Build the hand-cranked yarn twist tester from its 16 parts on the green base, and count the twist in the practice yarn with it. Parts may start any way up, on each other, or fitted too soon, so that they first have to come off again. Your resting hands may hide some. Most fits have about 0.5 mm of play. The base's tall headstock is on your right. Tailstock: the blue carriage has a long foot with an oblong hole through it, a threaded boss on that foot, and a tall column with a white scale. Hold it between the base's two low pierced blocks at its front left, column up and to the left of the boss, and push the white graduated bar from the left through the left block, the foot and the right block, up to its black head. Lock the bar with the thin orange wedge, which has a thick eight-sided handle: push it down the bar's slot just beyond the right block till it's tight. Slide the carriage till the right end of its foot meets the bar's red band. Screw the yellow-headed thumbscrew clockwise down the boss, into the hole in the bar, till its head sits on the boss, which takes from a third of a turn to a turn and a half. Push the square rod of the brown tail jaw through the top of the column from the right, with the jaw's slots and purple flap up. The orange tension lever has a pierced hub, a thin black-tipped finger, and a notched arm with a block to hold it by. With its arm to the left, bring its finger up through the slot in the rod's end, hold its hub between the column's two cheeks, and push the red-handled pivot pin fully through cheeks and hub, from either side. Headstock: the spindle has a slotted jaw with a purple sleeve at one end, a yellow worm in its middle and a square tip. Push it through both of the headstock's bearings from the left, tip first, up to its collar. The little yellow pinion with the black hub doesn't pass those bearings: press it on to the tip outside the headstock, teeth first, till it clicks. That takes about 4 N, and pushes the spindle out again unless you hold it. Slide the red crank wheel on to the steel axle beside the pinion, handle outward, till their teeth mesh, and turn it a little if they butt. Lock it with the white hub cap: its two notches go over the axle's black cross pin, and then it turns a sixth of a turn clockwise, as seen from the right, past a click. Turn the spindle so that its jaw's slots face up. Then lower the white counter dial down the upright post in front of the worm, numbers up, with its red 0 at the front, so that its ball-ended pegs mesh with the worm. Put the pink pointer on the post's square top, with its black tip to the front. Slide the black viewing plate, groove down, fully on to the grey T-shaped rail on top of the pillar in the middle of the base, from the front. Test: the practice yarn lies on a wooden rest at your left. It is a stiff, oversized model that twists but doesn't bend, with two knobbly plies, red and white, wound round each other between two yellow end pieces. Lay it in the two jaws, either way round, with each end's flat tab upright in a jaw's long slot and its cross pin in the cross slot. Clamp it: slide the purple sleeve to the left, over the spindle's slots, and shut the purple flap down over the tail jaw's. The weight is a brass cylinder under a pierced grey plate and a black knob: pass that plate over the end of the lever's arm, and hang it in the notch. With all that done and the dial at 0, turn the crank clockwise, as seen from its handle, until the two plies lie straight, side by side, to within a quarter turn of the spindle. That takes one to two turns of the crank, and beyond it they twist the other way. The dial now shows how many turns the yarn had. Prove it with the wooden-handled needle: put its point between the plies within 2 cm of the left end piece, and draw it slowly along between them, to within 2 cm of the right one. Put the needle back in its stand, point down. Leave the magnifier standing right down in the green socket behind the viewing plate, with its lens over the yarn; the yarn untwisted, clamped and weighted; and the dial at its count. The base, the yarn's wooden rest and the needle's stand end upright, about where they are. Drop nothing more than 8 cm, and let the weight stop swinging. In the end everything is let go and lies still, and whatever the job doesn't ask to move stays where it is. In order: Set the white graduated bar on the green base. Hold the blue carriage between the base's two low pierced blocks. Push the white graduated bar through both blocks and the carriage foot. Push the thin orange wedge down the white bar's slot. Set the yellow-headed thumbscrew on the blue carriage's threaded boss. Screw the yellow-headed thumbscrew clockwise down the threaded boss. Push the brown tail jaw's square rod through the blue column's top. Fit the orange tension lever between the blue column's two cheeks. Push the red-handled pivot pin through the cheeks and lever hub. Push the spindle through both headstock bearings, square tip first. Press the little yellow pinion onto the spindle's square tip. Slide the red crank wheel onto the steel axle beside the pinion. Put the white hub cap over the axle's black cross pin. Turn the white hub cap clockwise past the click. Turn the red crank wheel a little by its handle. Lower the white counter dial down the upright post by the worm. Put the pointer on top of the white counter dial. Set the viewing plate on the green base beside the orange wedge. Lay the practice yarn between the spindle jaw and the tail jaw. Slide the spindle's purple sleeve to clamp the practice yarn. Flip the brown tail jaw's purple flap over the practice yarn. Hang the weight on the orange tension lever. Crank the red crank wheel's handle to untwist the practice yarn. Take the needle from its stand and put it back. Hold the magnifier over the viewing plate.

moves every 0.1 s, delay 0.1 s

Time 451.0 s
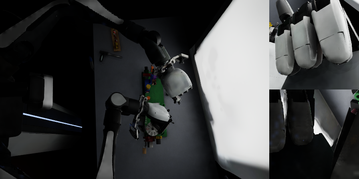C573 R518676262505597475400504496058 L539657303482597486551498414092

R500500500
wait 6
R501502500
R502504501
R501507500
